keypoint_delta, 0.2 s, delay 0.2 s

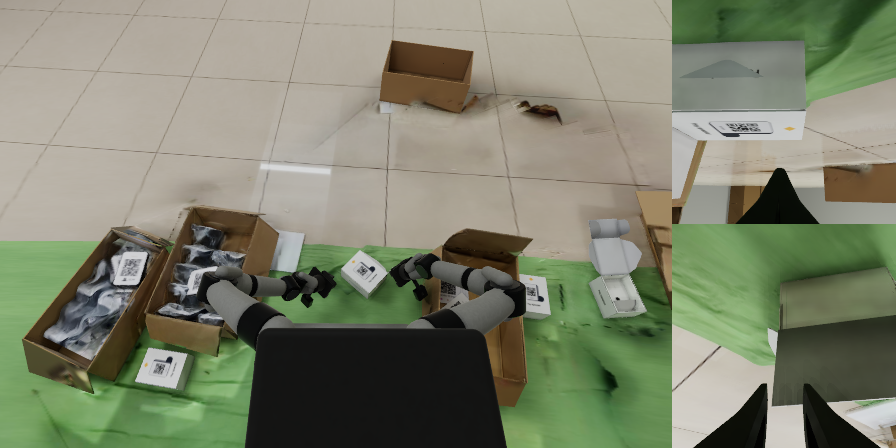R 209 1239 491, -21 93 30, -81 0 -58, 19. L -35 1260 482, 49 73 47, -70 1 72, 0. Camera 1408, -1 87 49, 100 1 0

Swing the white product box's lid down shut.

R500500500504500502497500497 L498498498500500500500500500
